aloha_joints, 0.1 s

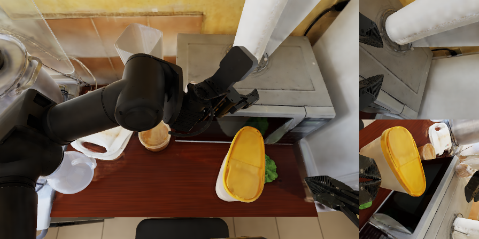R joints 60 -23 -75 -158 -43 43 59, 239 -311 290, 59 53 -61, 69 -73 2, 0. L joints -77 24 -65 -112 95 49 40, 486 -168 367, 57 -67 -47, -79 -60 -12, 49. Camera 163 17 816, 44 0 -90, -1 -100 0
[-1.352, 0.414, -1.140, -1.957, 1.652, 0.860, 0.702, 0.52, 1.051, -0.408, -1.307, -2.749, -0.755, 0.742, 1.031, 0.00]

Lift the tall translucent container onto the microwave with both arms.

[-1.321, 0.601, -1.140, -2.256, 1.537, 0.878, 0.623, 0.85, 1.094, -0.208, -1.138, -2.721, -0.630, 0.523, 1.043, 0.00]
